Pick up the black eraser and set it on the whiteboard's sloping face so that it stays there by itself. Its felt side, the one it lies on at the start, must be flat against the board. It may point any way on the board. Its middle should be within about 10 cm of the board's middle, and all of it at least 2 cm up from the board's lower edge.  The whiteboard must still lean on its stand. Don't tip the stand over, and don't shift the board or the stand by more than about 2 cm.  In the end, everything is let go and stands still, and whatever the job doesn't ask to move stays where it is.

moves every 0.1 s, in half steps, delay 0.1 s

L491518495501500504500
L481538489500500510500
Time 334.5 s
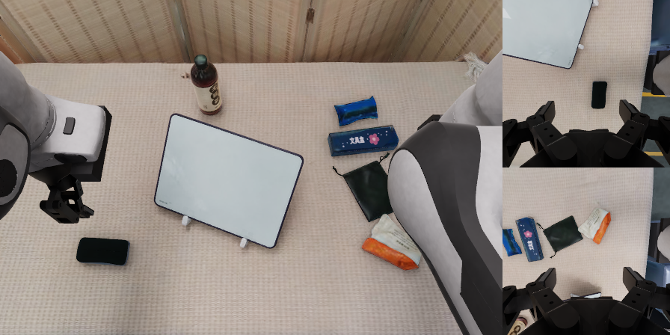C568 R562639302502600502497502400085e557557182 L436642304502600499499499400085e433556186

L464572478502502522500
L448604467502504532500
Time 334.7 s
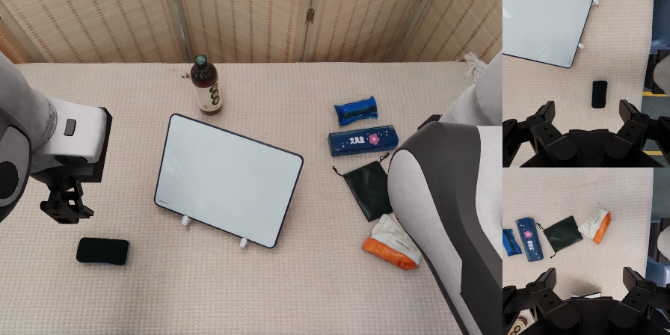C568 R562639302502600502497502400085e557557182 L434644304500600500498500400085e433556186

L439630459504504543500
L434644453503504549500
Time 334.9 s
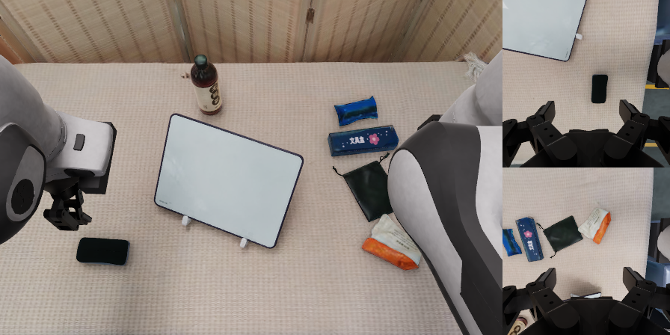C568 R562639302502600502497502400085e557557182 L430652302491600500497500400085e435556186

L434652453505504547500
L435654455502504544500
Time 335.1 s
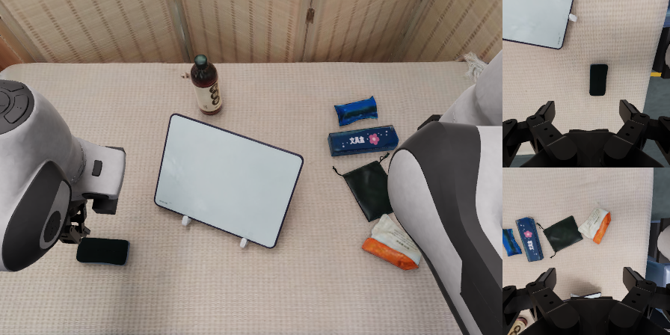C568 R562639302502600502497502400085e557557182 L426662299478598502495501400085e438555187

L441658458501504530500
L446660461498504517500
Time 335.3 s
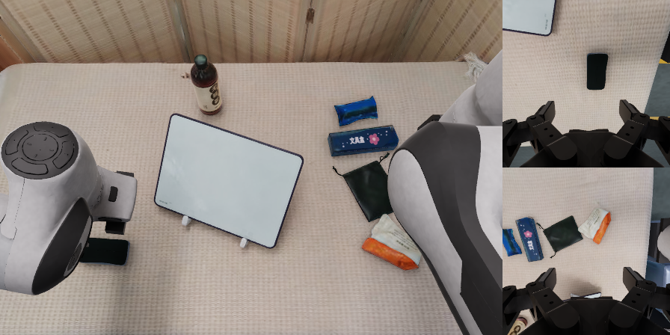C568 R562639302502600502497502400085e557557182 L421673296468595504494502400085e440554191

L461652470497502505500
L474644477e437460692
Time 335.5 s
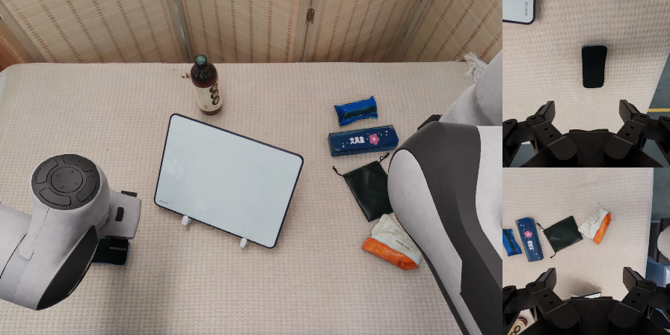C568 R562639302502600502497502400085e557557182 L416682293463593505492502400085e439551199

L492626483495500494500
L506610482492500493500
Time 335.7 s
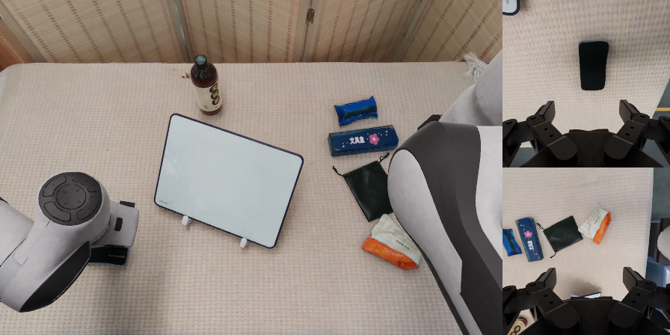C568 R562639302502600502497502400085e557557182 L414691292464593505492502400085e435549210

L507574489493498495500
L501544502
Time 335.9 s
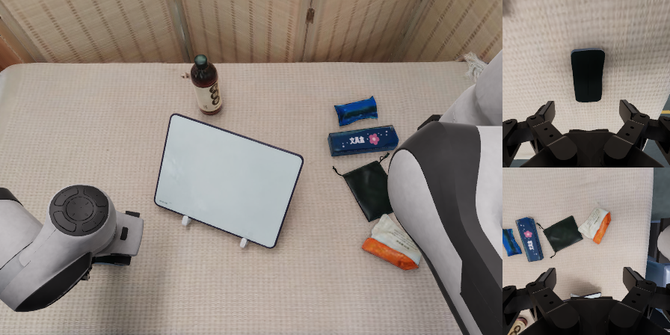C568 R562639302502600502497502400085e557557182 L415697290465594504491501400085e433548218

L499522508
L498512510
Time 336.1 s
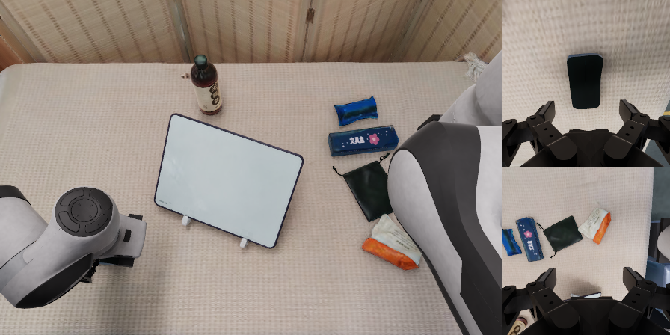C568 R562639302502600502497502400085e557557182 L415699290465594502492500400085e433548222

L499510506
L500510503
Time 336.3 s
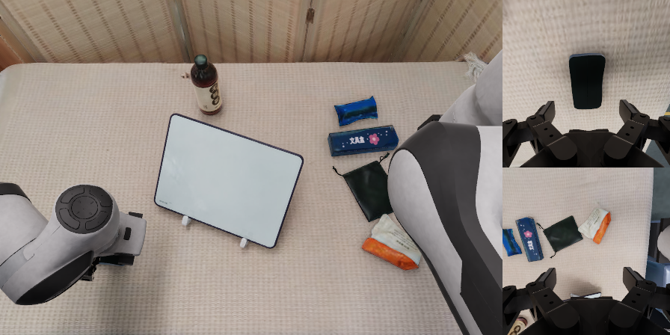C568 R562639302502600502497502400085e557557182 L415699291465594503492500400085e433548223

L500510500
L500508500
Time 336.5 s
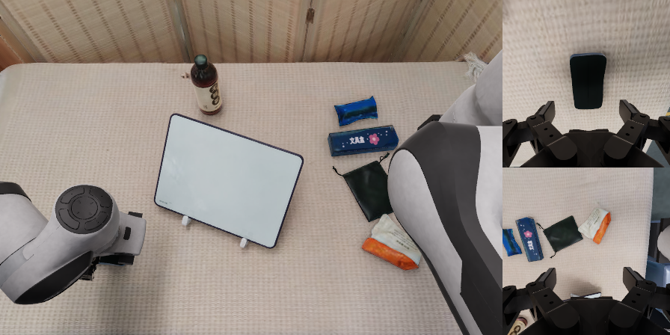C568 R562639302502600502497502400085e557557182 L415699291466594503492500400085e432548224

L500504500
hold
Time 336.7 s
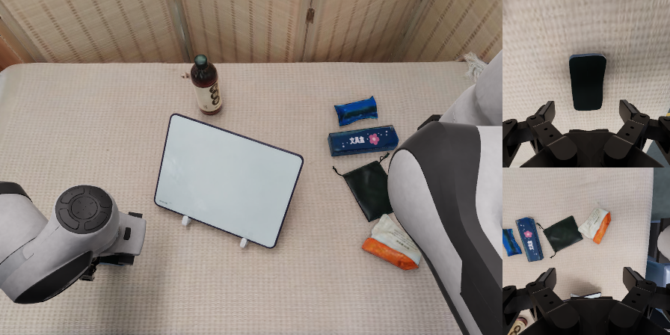C568 R562639302502600502497502400085e557557182 L415700291466594502493500400085e432548225

hold
hold
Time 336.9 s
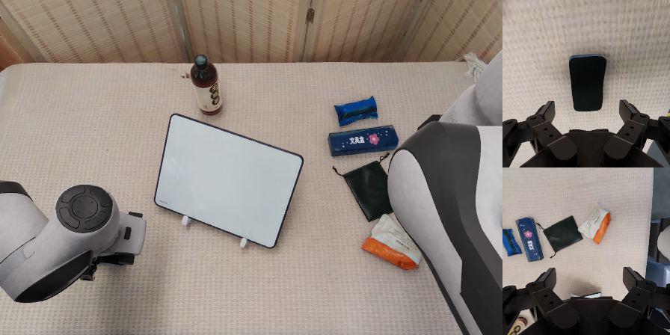C568 R562639302502600502497502400085e557557182 L415700291466594502493499400085e432548226

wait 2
L496516498
L495534497
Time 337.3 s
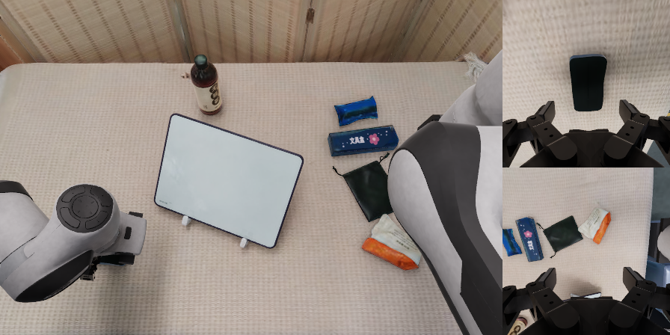C568 R562639302502600502497502400085e557557182 L415700291466594503492500400085e432548226

L493552495
L495568497
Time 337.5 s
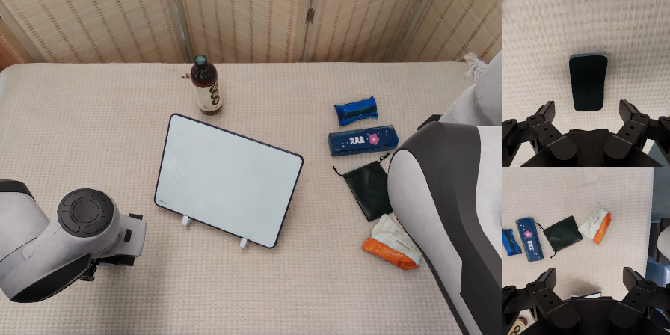C568 R562639302502600502497502400085e557557182 L414702291465594504492501400085e431548229

L497566500
L498562504
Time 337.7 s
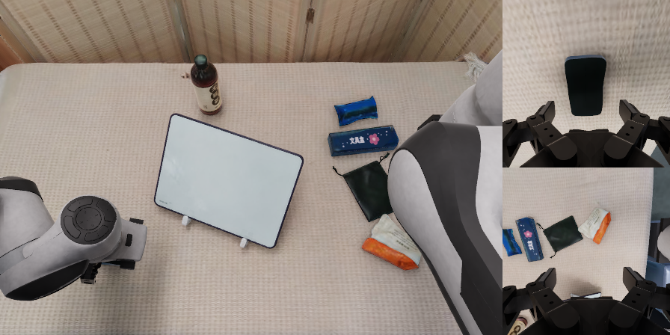C568 R562639302502600502497502400085e557557182 L413707290465594504492501400085e430549236

L499548506
L499536508
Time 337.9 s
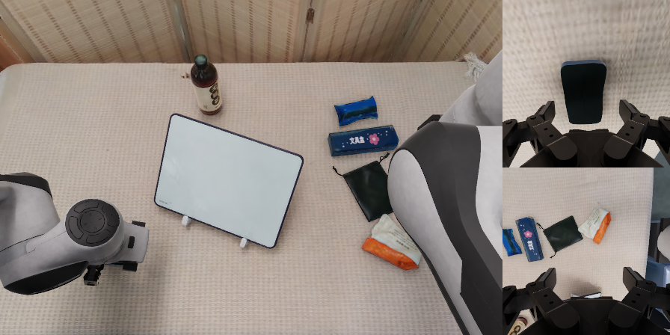C568 R562639302502600502497502400085e557557182 L413710290465594503492500400085e428551242

L498522507
L498512507
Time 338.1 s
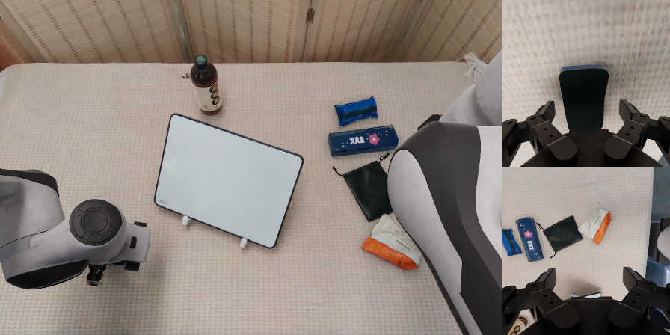C568 R562639302502600502497502400085e557557182 L413712290466594502492500400085e427552245

L497504505
L497500505
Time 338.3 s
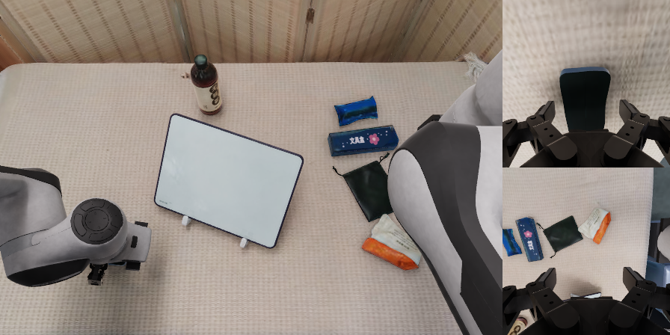C568 R562639302502600502497502400085e557557182 L413713290466594502492499400085e427552246

L498500504
hold
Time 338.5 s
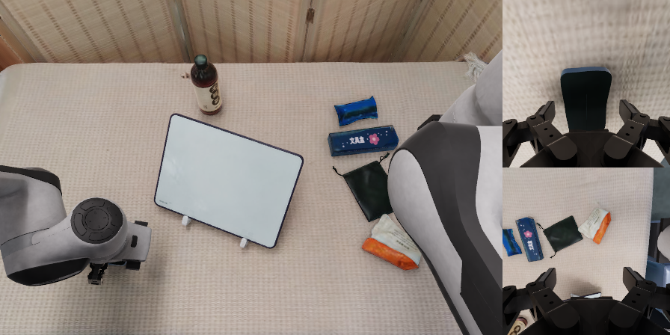C568 R562639302502600502497502400085e557557182 L413713291466594502492500400085e427552247

hold
hold
